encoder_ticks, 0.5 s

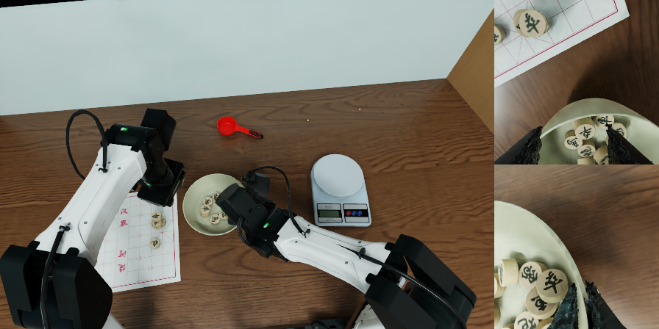R joints 46 92 50 -12 24 50, 322 -28 101, 66 9 -74, -14 -96 -24, 8. L joints -16 103 91 -74 1 -80, 336 151 157, 5 -2 -100, 90 -42 5, 35. Camera 23 -15 813, 50 -3 -87, -10 -99 -2
2572,3095,2616,1906,2320,2616,8,1864,3225,3082,1208,2062,1133,35

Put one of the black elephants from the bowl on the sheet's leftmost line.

2572,3095,2616,1906,2320,2616,0,1748,3310,3199,1176,2024,866,35
